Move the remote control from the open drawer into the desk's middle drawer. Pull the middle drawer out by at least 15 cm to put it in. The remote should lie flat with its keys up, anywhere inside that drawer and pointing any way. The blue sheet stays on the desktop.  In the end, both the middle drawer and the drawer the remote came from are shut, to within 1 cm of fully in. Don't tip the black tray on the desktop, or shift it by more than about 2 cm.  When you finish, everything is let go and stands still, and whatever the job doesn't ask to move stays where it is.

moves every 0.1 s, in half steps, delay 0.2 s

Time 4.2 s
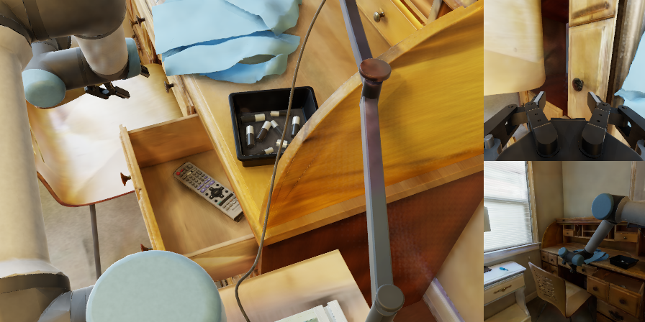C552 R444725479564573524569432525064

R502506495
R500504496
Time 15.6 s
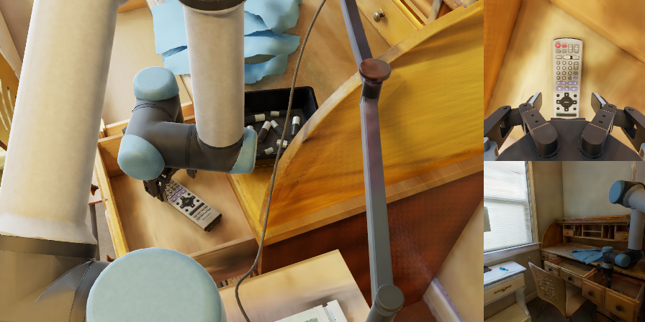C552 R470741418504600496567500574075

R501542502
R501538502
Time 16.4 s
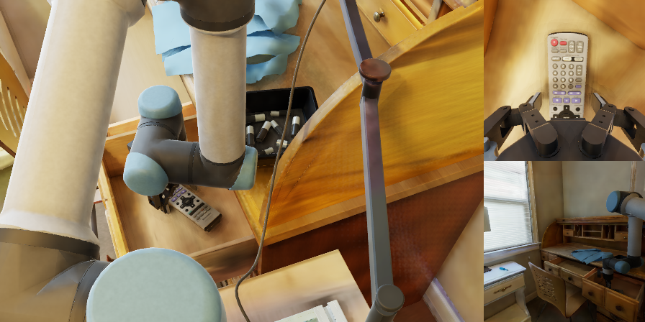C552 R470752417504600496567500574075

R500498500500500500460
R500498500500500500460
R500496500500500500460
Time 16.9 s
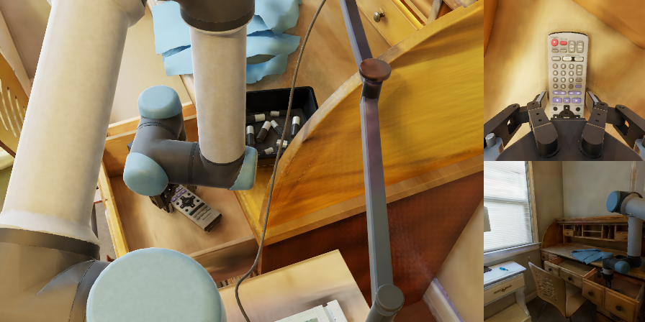C552 R470752417504600496567500574054

R500490500501500502460
R498476501501500502460
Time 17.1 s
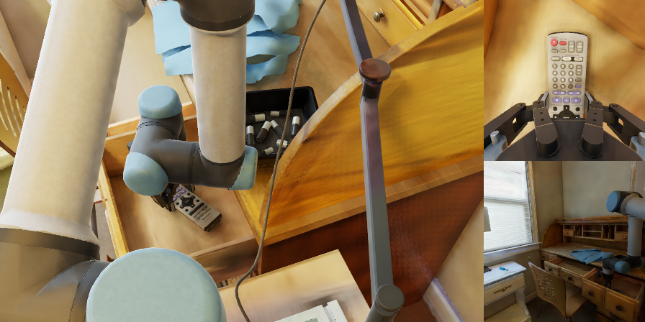C552 R470752417504600496567500574048

R496462500
R491432500
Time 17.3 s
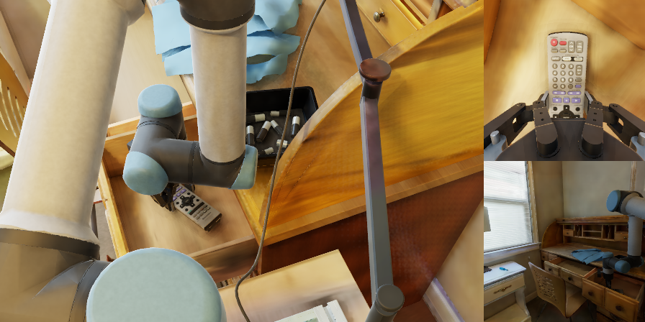C552 R470751417504600496567501574048

R486412498
R486388498
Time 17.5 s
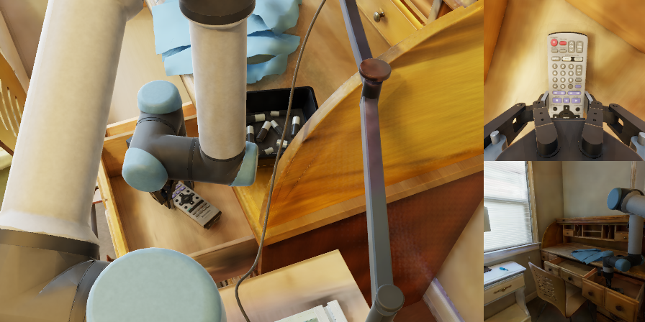C552 R470747417503600496567501574048

R490376498
R496376500
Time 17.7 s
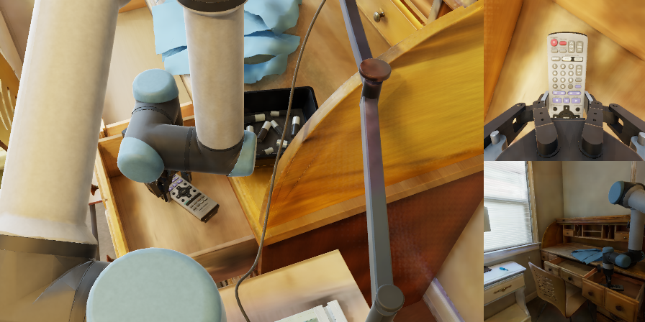C552 R469739417503600496567501574048

R496384500
R496412502
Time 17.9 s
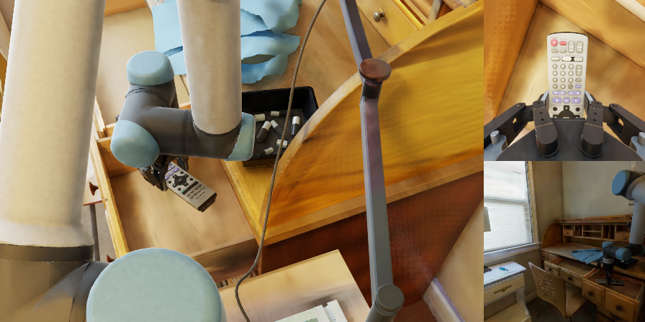C552 R468728416504600496567501574048

R496434502
R498466501
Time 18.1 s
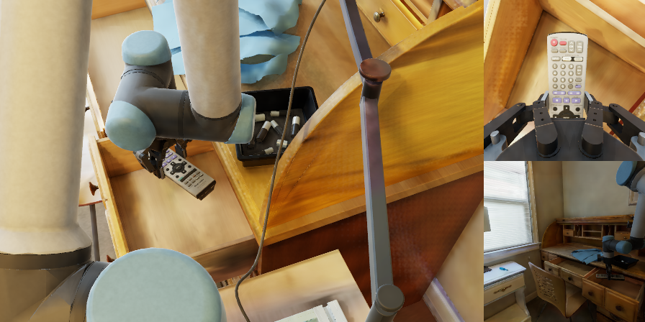C552 R468718416504600496567501574048

R497484499
R497496499
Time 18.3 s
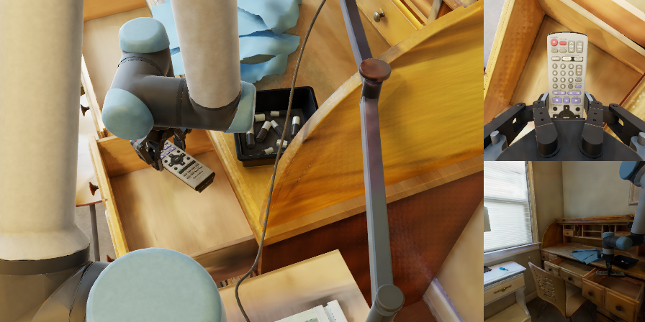C552 R468713417504600496567501574048

R497498499
hold
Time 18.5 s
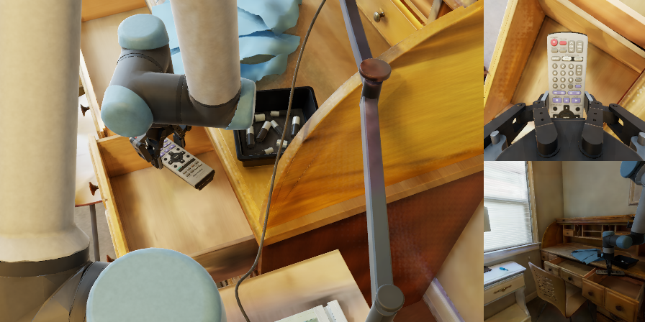C552 R468712417503600496567501574048

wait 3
R489498523500508500490
R478498546500514500490
R458498584502526499490
R450502604500532500490
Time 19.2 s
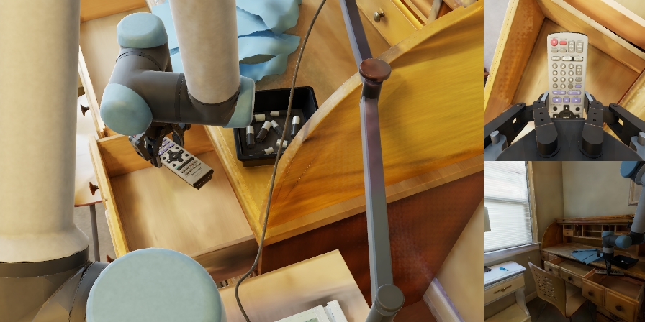C552 R467712419503600496569500573048

R440502621500540500490
R440502626498540501490
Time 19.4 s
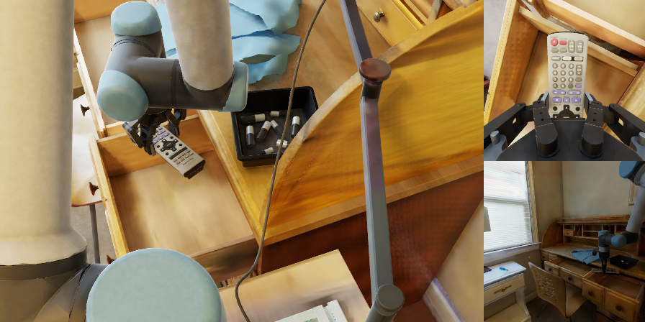C552 R463711427503600496575500567048

R438502627500540500490
R439504629500540500490
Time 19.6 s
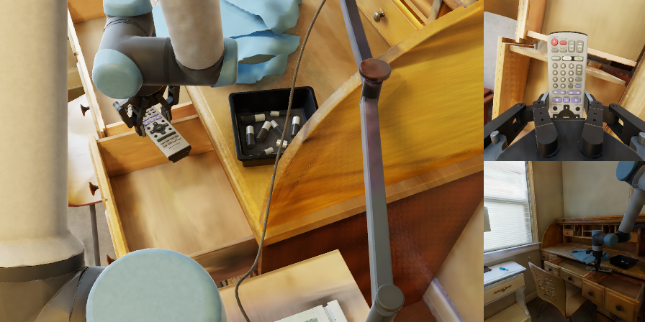C552 R458711438503600496582500557048

R438504627500540500490
R438504627498540501490
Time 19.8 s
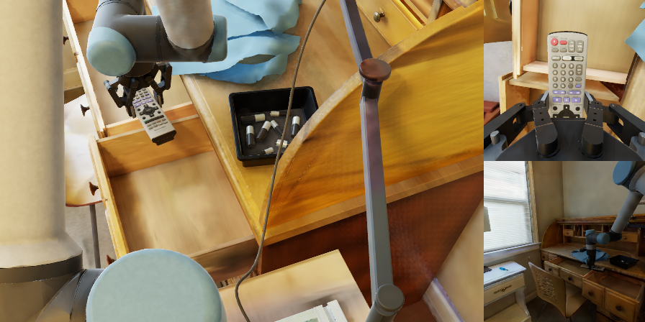C552 R452711450502600496589500546048

R440512626498536501490
R442522625500534500490
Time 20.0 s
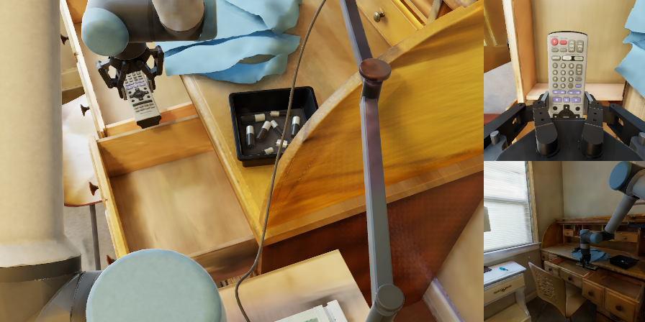C552 R447711462502600496594500534048

R453560597499522498490
R467592571499510498490
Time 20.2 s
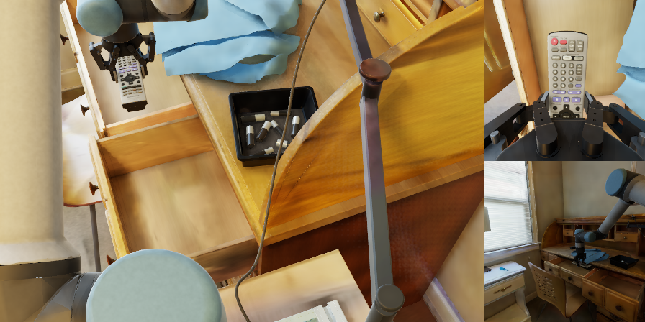C552 R441711474501600495597500523048

R486614531
R495614513
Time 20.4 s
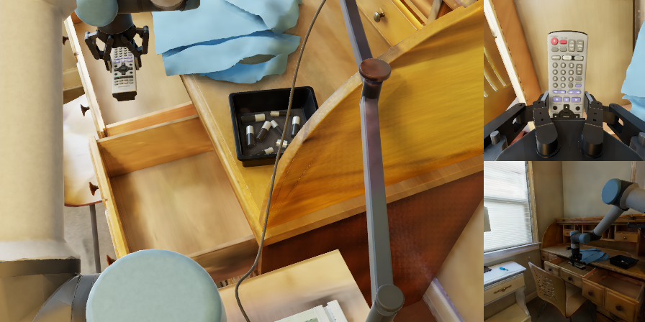C552 R437716483501600495599500516048

R501592497
R501570497
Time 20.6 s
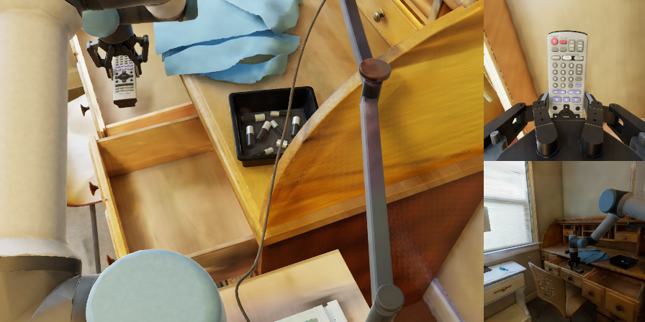C552 R436729486501600495599500516048

R501546497
R500538500
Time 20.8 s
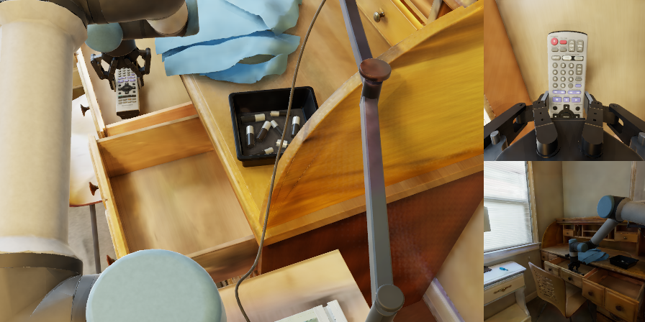C552 R436734486501600495599500516048

R500522500
R500512500
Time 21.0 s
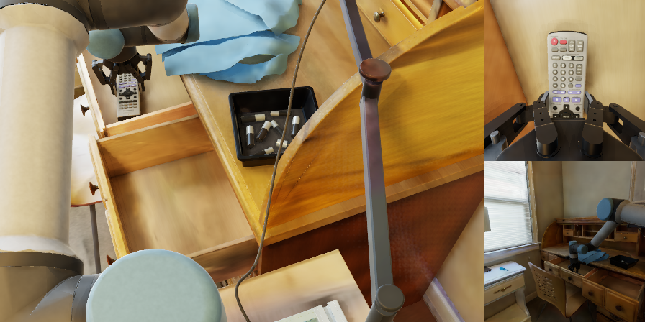C552 R436738486501600495599500516048

R502506499
R500506500
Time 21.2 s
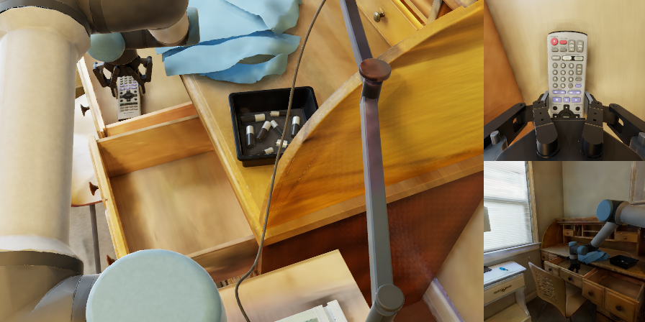C552 R436739486501600495599500516048

R501506497
R501506497
R502504499
hold
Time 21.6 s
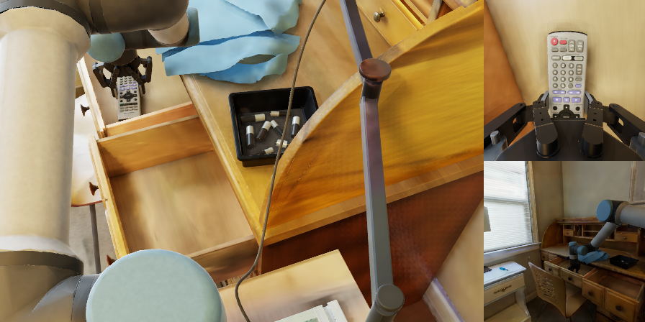C552 R436739486501600495599500516048

hold
hold
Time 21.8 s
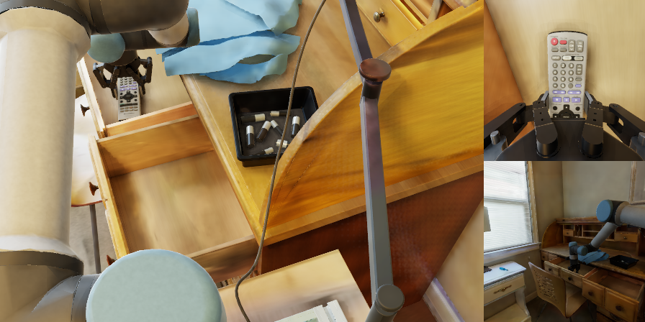C552 R436740486501600495599500516048

hold
R500500500500500500515
R500500500500500500515
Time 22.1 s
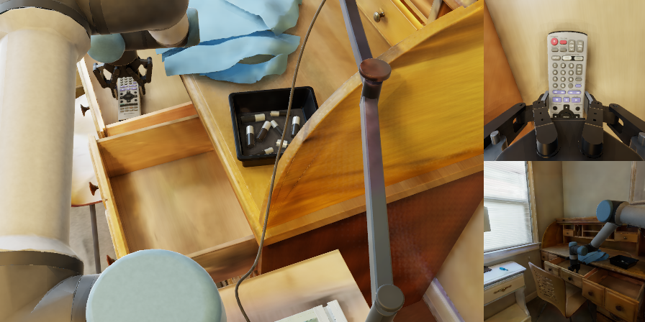C552 R436740486501600495599500516048

R500498500500500500515
R500498500500500500511
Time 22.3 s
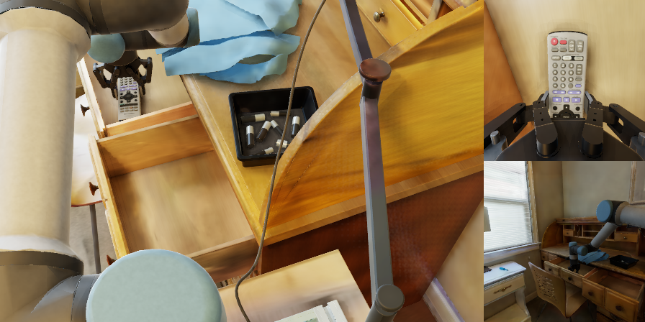C552 R436740486501600495599500516050

R500472500
R500444500
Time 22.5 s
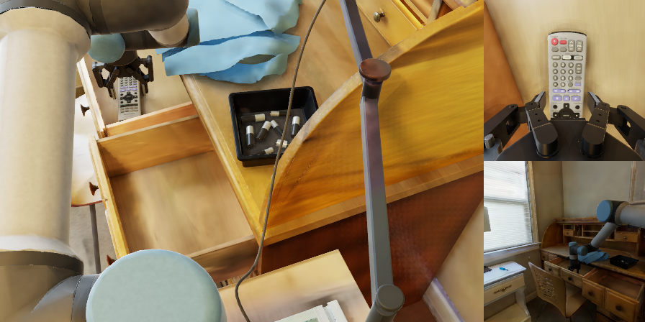C552 R436740486501600495599500516063

R498398496504516498500
R497372495509532496500
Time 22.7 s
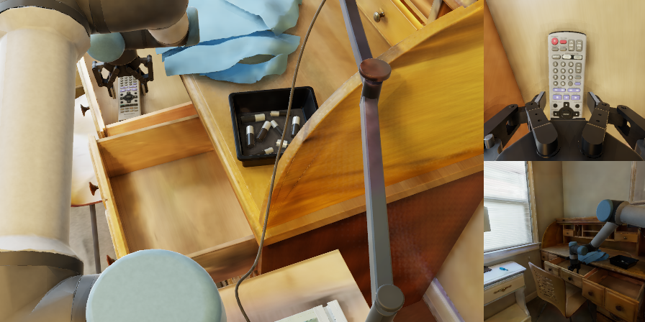C552 R436738485501600495599500516063

R485366467514554493500
R470380441518562491500
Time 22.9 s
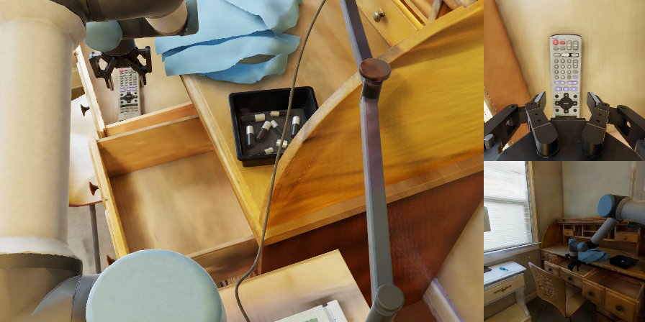C552 R436729485502600496599499510063

R449426402520566491508
R439462385520564491508
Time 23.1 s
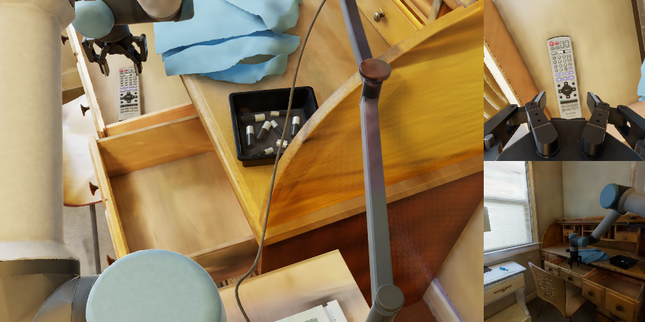C552 R435717482504600500600496493063

R431490373520562491513
R431490373518562491506
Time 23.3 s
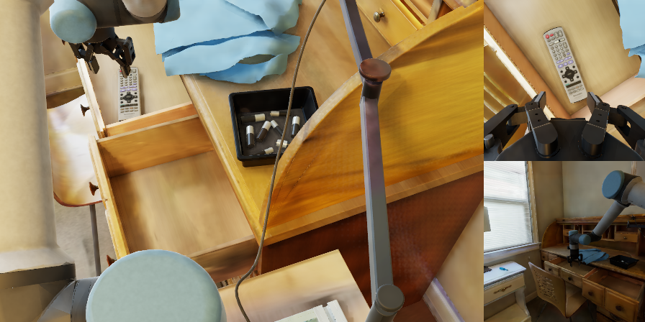C552 R430712472507600504596494472067

R431490373518560491511
R433492373518560491506
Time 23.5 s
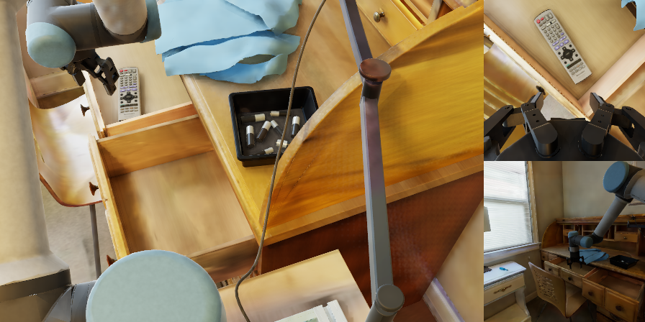C552 R424711460512599508588493453073

R446510391518556491508
R459526409516554492500
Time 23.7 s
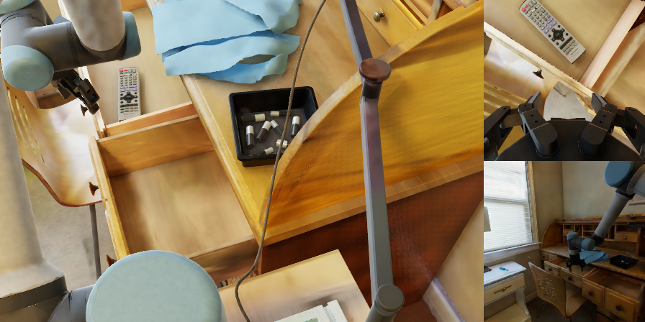C552 R418711448517598511577494437079

R484556448514544496500
R502576472511536495500
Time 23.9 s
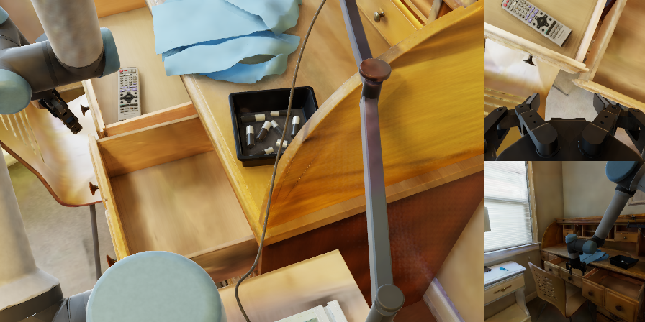C552 R413713438522597513564496424083

R514580491507526497500
R514568496505520497500
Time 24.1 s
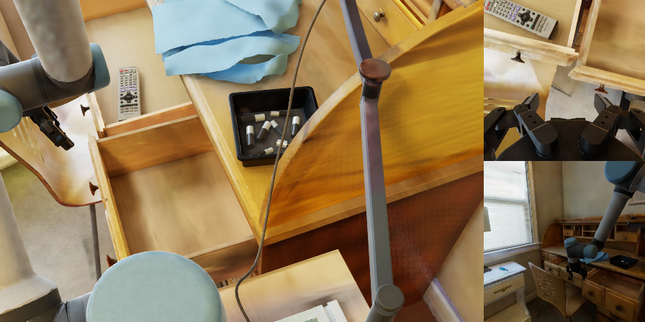C552 R412718434525596513553498415084

R506538499504510498500
R503516501
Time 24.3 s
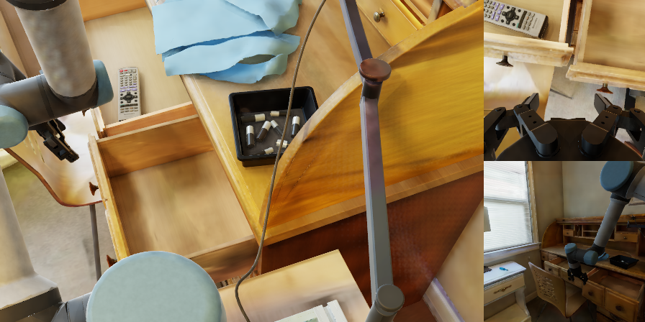C552 R414725433527595513546499411084

hold
hold
